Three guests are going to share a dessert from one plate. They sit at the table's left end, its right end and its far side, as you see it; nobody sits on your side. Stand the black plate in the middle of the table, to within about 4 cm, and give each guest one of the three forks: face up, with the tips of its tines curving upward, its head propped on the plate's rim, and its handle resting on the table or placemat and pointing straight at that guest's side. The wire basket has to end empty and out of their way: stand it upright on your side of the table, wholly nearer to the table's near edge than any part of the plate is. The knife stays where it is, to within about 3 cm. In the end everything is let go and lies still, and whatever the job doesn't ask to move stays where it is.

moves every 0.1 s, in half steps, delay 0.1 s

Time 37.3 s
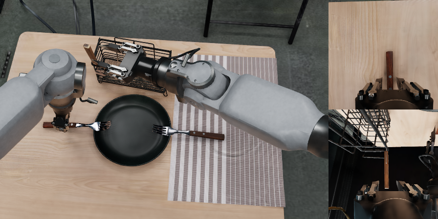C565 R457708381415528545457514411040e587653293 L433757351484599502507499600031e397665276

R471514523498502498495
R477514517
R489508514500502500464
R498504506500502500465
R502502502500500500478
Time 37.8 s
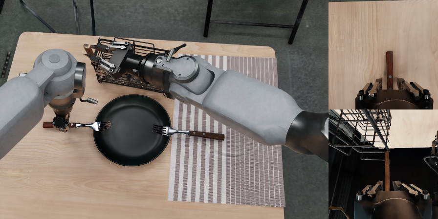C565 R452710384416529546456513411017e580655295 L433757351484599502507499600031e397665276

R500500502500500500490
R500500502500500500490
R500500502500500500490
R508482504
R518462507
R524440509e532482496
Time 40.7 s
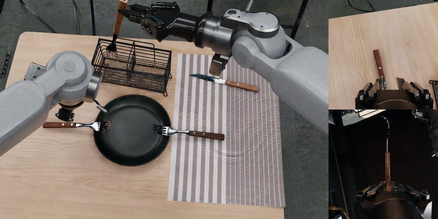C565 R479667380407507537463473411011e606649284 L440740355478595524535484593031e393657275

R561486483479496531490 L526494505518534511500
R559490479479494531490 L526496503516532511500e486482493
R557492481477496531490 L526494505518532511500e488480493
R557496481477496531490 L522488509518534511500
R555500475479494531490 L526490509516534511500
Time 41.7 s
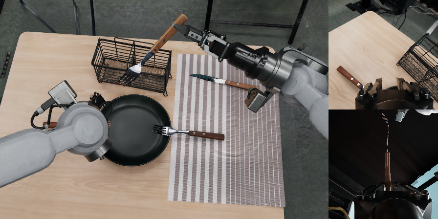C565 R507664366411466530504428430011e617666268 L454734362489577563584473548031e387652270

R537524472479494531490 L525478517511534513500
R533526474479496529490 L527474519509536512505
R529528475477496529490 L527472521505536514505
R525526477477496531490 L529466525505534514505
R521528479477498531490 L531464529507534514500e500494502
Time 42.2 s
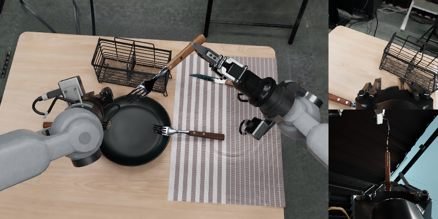C565 R516669360422448535529420447011e617675261 L462727367503572569597481515036e386649270

R517528479477498531490 L533462532507532516500e504498506
R515528477477498531490 L536462534507532516500
R515528481477498531490 L546456536509532514500
R515528481477498531490 L544454538509528514500
R513528483477498531490 L537464530505520512500
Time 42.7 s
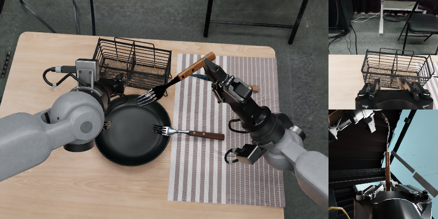C565 R522677355438437548552422464011e615684254 L473717374514568572599495485037e388646273

R513528483477498531490e486540463 L529470525506514508500
R511528482477500531490e484540461 L513484515504508504500
R513528485475500531490 L502496506
R509528484475500531490 L498500504
R509528484475500531490 L498500504
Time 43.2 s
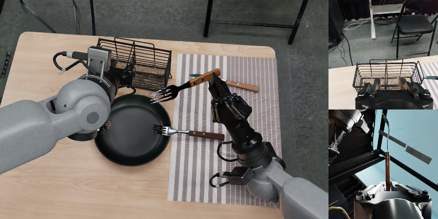C565 R526684352457435563572434480011e612693246 L477713377517567572598499478037e390645276

R507528484477498531490
R509528486477500529490
R509526488477500529490e488526461
R505524486479500525490e488524463
R502516490485500517490
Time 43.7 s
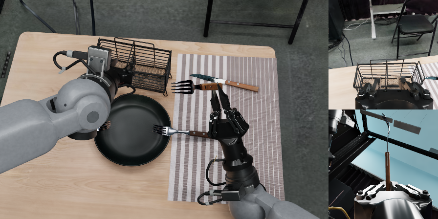C565 R529692350474441576587452493011e610698239 L477713377517567572598499478037e390645276

R500512492489500514490
R502510496489500514490
R500512494489500514490
R500510494489500514490
R498506496494500508490
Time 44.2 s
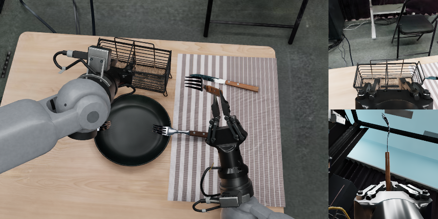C565 R530695348481446582592462497011e609700235 L477713377517567572598499478037e390645276

R498506496494500508490
R502510496492500510490
R498508494494498508490
R498502496
hold
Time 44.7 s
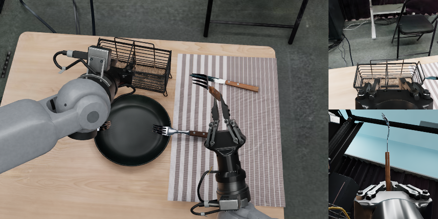C565 R531696348484449585594467499011e609701233 L477713378517567572598499478037e390645276

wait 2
L501512514
L505524526
L504534532498500500495
L504538534498500500495
L504538538500498500492
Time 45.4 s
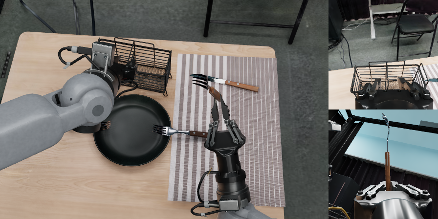C565 R531697348484449585594467499011e609701233 L478717383517567572597500478035e393646279

L504540536500498500495
L505536530498500500494
L501530526
L499516514e510520504
L500510502500498500473e502516498
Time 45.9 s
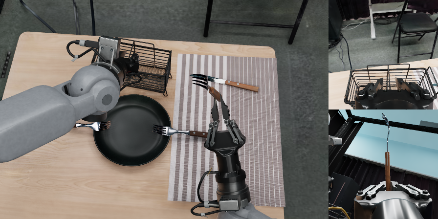C565 R531697348483449585594467499011e609701233 L479725391516567572597500478026e398650283

L500504500500498500473
L502502500500500500485
hold
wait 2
L500486498
L500470498
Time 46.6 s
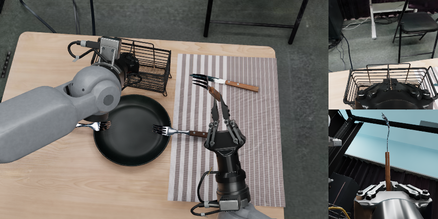C565 R531697348483449585594467499011e609701233 L479725391516567572598500478003e398651283

L502460500
L504452506
L504466506
L504480504
L504488502
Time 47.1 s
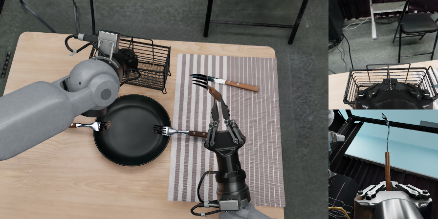C565 R531697348483449585594467499011e609701233 L479720391516568572598500478003e397649283

L504488502
L504488504
L504488504
L502492502
L502496500
hold
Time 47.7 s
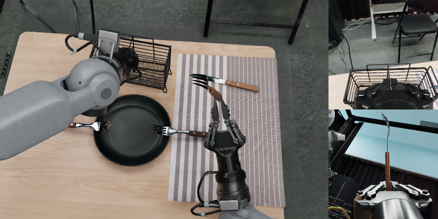C565 R531697348483449585594467499011e609701233 L479719391516568572598500478003e397648282

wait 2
L494474498
L490450496
L477430475500508498497
L466428450500516498497
L455458440500516500497
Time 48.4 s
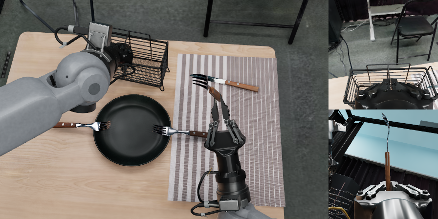C565 R531697348483449585594467499011e609701233 L474707386520568571596499473003e391644277

L463488438502514500497
L465506434500514502497
L476512455498510502497
L474510455
L469510442498504500497
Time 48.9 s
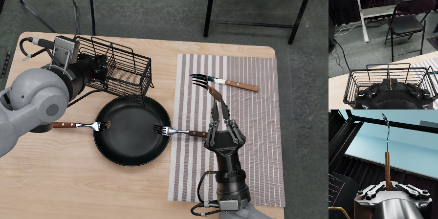C565 R531697348483449585594467499011e609701233 L466704374526567570593500464003e379639261

L463512432
L478510455
L480508453
L471506443498498500497
L459508432498494500497
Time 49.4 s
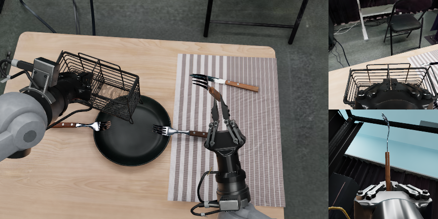C565 R531697348483449585594467499011e609701233 L457705361526567569593500464003e374636248

L480508455
L480510453498496500497
L471508441498494500497
L463512430498494500497
L480510453
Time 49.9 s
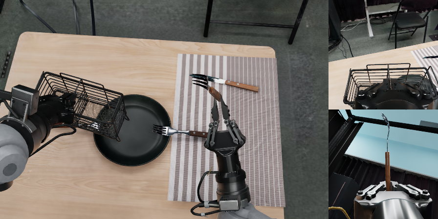C565 R531697348483449585594467499011e609701233 L450705349523567571595500469003e370633234

L484514451496496500497
L479516439
L471522427498494500497
L482518451
L488522449
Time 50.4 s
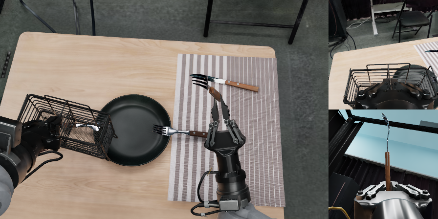C565 R531697348483449585594467499011e609701233 L444707336520567572596500473003e369629219

L485524439498496500497
L480532423496494500497
L490524447
L490526447e507468472
L487528439498498500497e509460468
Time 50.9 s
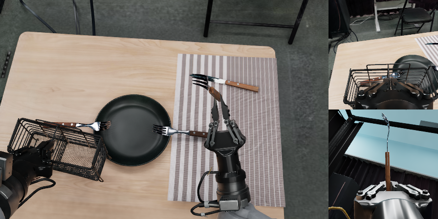C565 R531697348483449585594467499010e609701233 L440711323518566573597500475003e371623207

L483536427494496500497
L492528448
L496530458496498500497
L496534464
L494538462
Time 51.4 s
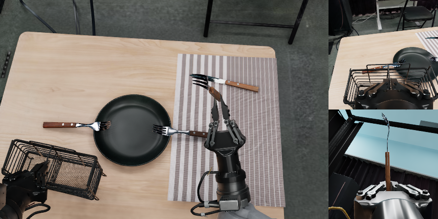C565 R531697348483449585594467499010e609701233 L437717311517566573597500478003e372616202

L494530468496498500497
L493526474
L495524484
L496524490
L496522494
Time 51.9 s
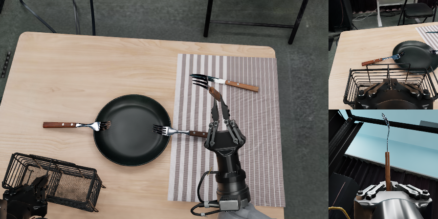C565 R531697348483449585594467499010e609701233 L436721307516567573598500478003e373615203

L498520492
L498520492
L498520492
L498518494
L498512494498498500527e497498514
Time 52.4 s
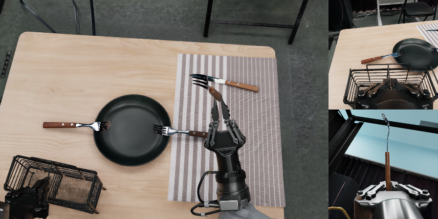C565 R531697348483449585594467499010e609701233 L436725307516567572598500478003e372616206

L498508494498498500527
L500510494498500500521
L500508492498500500506
L498508492
L498508494
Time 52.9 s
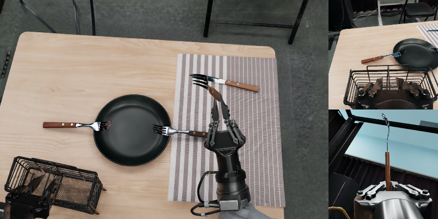C565 R531697348483449585594467499010e609701233 L436725307516567573598500479029e372616207

L498506496
L500504498
hold
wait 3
L500476500
L500452500
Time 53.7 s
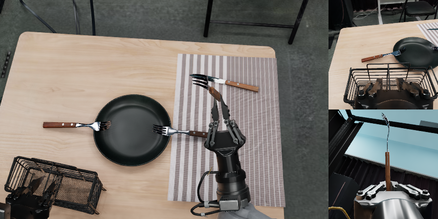C565 R531697348483449585594467499010e609701233 L435725306515568571598500479029e372616206

L529436521508510492500
L556438537515520487500
L560456541517522487500
L556468543517522487500
L546480534511518488500
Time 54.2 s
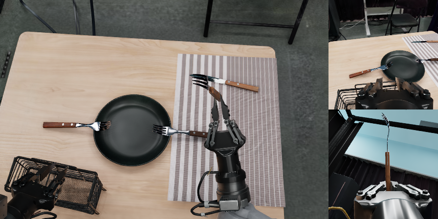C565 R531697348483449585594467499010e609701233 L448713312533559574593492464029e372615204

L544478536512518491500
L556474539516522491500e490520542
L545478532514518493500e492516538
L545480526512520493500
L553476530514524493500
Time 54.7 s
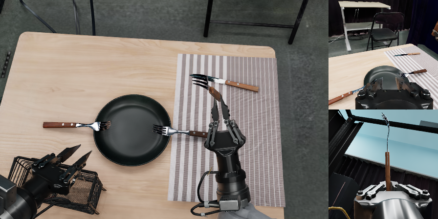C565 R531697348483449585594467499010e609701233 L459709319549548572585490449029e370620212

L541478528512518495500
L541474530516518495505
L553468530518524495505
L539476526514518497500
L539474528516518497500
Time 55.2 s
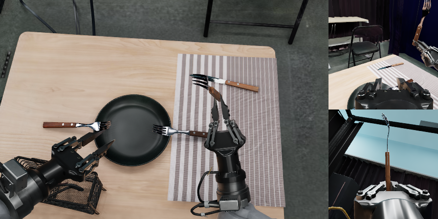C565 R531697348483449585594467499010e609701233 L473703326566536566573493431033e369628222

L553470528518526497500
L539474524514518499500
L537472526514518499506
L553468526518526497506
L537472526514518497500
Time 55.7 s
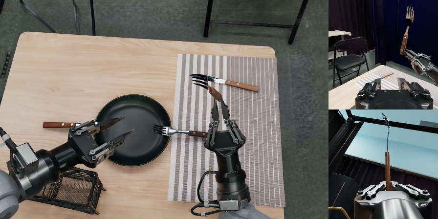C565 R531697348483449585594467499010e609701233 L486697331580526555556502417038e370634231

L535476524512518499500
L553470525516526499500
L537472522514518499500
L535474522514520499500e512532535
L551470520516528501500e520542551
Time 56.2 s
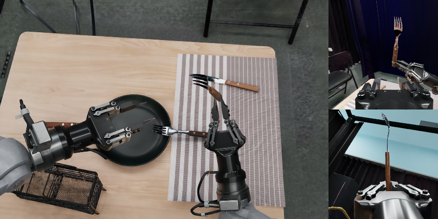C565 R531697348483449585594467499010e609701233 L496692334589520541539510409039e373641243

L561466527516532501500
L559470525516532501500
L533478522512516501500
L527484517508510500500
L535488512506512500500
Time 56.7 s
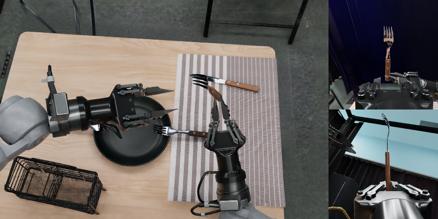C565 R531697348483449585594467499010e609701233 L508687338596518522519520404039e378649256

L539486514506512500500
L529488511506510500500
L520490511504506500500
L518494509
L516496505
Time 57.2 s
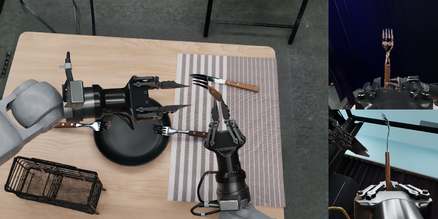C565 R531697348483449585594467499010e609701233 L516686340597517516512523403039e382652263

L514496503
L512496503e506514504
L514498503e508514506
L514498503502502500500
L510500502
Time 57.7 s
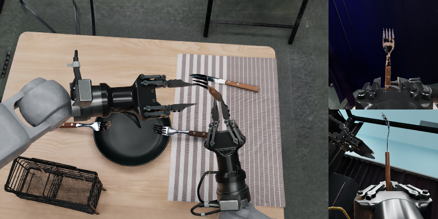C565 R531697348483449585594467499010e609701233 L519686340597517515511523403039e384653264

L504498502
L500496502
L500496504
L500496504
hold
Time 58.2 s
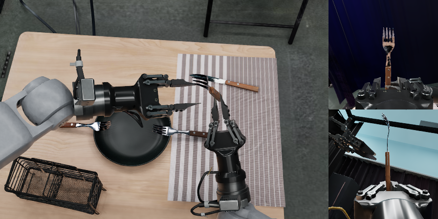C565 R531697348483449585594467499010e609701233 L520686341597517515511524403039e385654266

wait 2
L514500503
L528504503
L520502503
L516504503500498500494
L518504505500496500494
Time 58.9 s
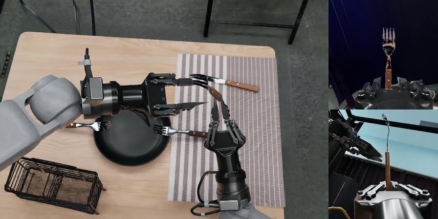C565 R531697348483449585594467499010e609701233 L524686342597517516512524404038e386655268

L522504499
L518504497
L514506499
L512506501
L512506501
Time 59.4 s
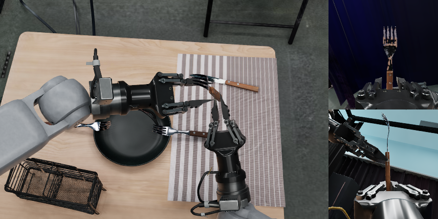C565 R531697348483449585594467499010e609701233 L528686342597517517512524404034e388656270

L512504501
L510504500
L504504502502500500466
L500504502500500500466
L500502500500498500478
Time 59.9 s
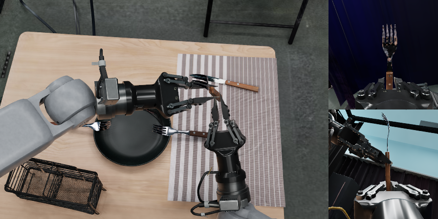C565 R531697348483449585594467499010e609701233 L530687342597517516512525404014e389657271

L500502500500498500486
L498502500500500500486
L498502500500500500486
R498500500500500500527
R498500500500500500527
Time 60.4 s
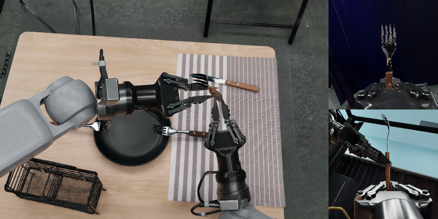C565 R531697348484449585594467499014e609701233 L530687343597517517512525404014e389657271

R498500500500500500521
R500500500500500500506
hold
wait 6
R503510482 L496506510508502504490
R506520462 L493512518516504509490
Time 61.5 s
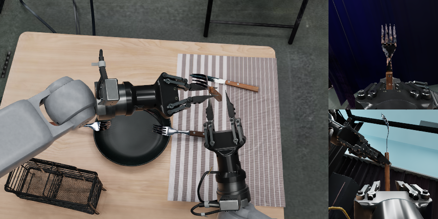C565 R531696347484449584595467498035e610700232 L530688343597518517511527404014e390657271

R526522455498504498500 L489516531521504513490
R546514460498506494500 L486520535527506517490
R557490485498506492500 L486520537525506517490
R562472507498504494500e543468472 L486518535523506515490
R555462515498502494500e539468476 L489514529521504513490
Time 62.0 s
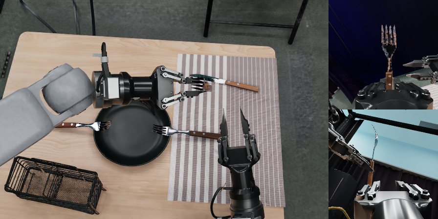C565 R542697340484451586593463496035e618695225 L526694350595528516501548412014e391655274

R558468503496498496500 L487516529519504515490
R562466493496494496500 L489516528521506517490
R558468491496494496500 L489514529519506515490e510502510
R556468495500496500500 L487516527519506515490e510504510
R560470495502496504500 L485516529519506515490
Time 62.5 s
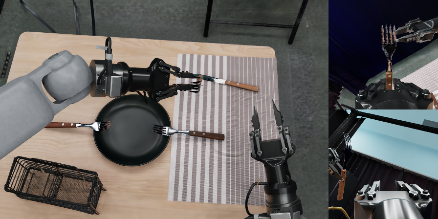C565 R557689340480454586592460500035e629683220 L523699356591538517488563423014e394654277

R562474497 L487516525517506515490
R562474499502500506500 L485518529521506519490
R564474501504500510500e515476483 L481524531523508523490
R546482502504502506500e507488486 L487514523515506515490
R538490504502502502500 L485516525515506517490
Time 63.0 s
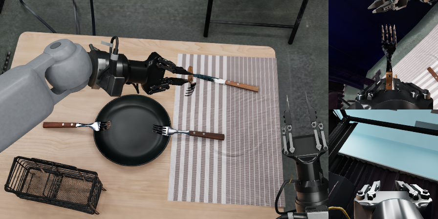C565 R571683339482450585594465499035e635674217 L519705362585549519473572436014e396652280

R538488502502502506500 L479526529521508527490
R528492503 L476526533523510529490
R510500500 L476526533523510529490
R504502500 L472532533523510531490e515496515
R504500500 L473530531521510531490e515498515
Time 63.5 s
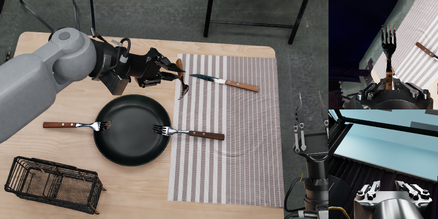C565 R576681340484449585595468499035e636673216 L512714369571567524447572455014e399649284

R504500500 L475526531519510529490
R504500502 L472528533519512531490
L470532533516514533490
L468534535516514533490
L466534536514512533490
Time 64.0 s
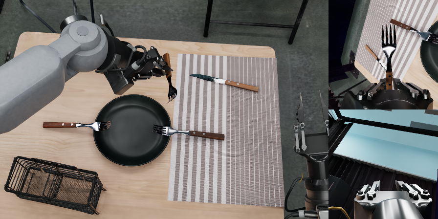C565 R576681340484449585595468498035e636673216 L504723377552580529424559474014e404647289

L464536534512512533490
L464534536512514533490
L462536538510514535490
L462536540508516534490
L462536540506516534490
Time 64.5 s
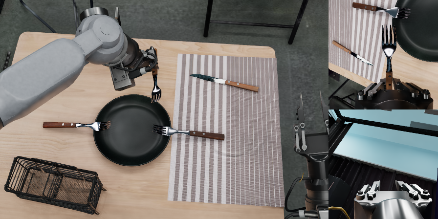C565 R576682340484449585595468498035e636673216 L495734385530590531406534491014e413645295

L456538542506514536490
L456538542506514536490
L460542538504514532490
L466540534505512528490
L477526523503506518490
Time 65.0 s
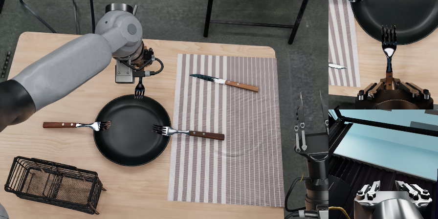C565 R576681340484449585595468498035e636673216 L485744393508594533400507504014e424645301

L490528510502502508490
L494532508e520496507
L496534504500500502490e522494509
L490522508
L493510512502500504490
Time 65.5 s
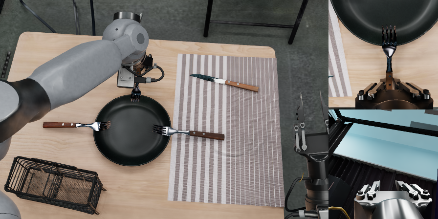C565 R576681340484449585595468498035e636673216 L483752394503594533400501507014e430646303

L498510508
L502512502
L498514502
L498512502e510490504
L500512502e512486507
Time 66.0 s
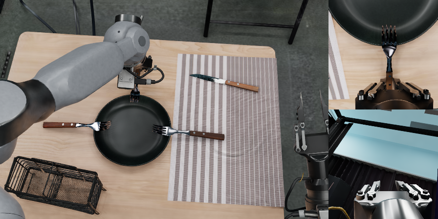C565 R576681340484449585595468498035e636673216 L483756395502594533400500507014e432646303

L498504506
L498500506502498500518
L498500504500498500518
L498500502500500500515
hold
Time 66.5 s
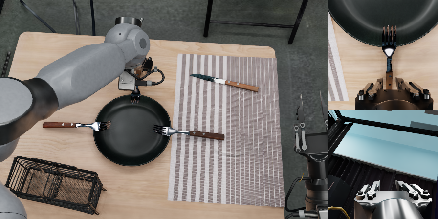C565 R576681340484449585595468498035e636673216 L483757395502594534400500507030e433645304

hold
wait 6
L500478494
L501458488
L499428482
L499412476
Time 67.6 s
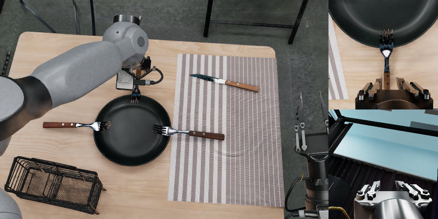C565 R576681340484449585595468498035e636673216 L481750393501594533400499507031e428640303

L481408473
L467410472
L457420472e441440471
L461424474e449442472
L469444481
